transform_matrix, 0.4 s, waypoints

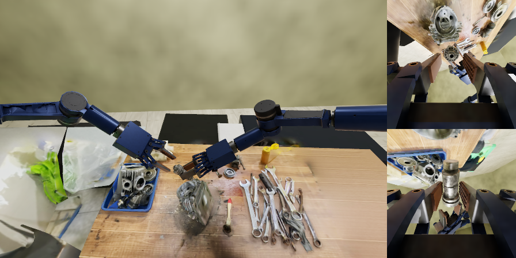R 426 35 221, -21 88 -43, -97 -12 23, 29. L 430 86 265, -7 -74 -67, 92 -31 24, 40. Base. Camera 16 -4 734, 79 1 -62, 0 -100 -1
right matrix: -0.153 -0.966 -0.208 0.426 -0.464 -0.116 0.879 0.035 -0.873 0.231 -0.430 0.221; gripper: 0.029
left matrix: 0.390 0.918 -0.074 0.430 0.598 -0.314 -0.738 0.086 -0.700 0.243 -0.671 0.265; gripper: 0.040
base: 0.000 0.000 0.000

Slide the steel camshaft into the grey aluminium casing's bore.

right matrix: -0.154 -0.966 -0.208 0.426 -0.463 -0.115 0.879 0.036 -0.873 0.231 -0.430 0.221; gripper: 0.000
left matrix: 0.389 0.918 -0.074 0.429 0.599 -0.313 -0.737 0.075 -0.700 0.242 -0.672 0.254; gripper: 0.041
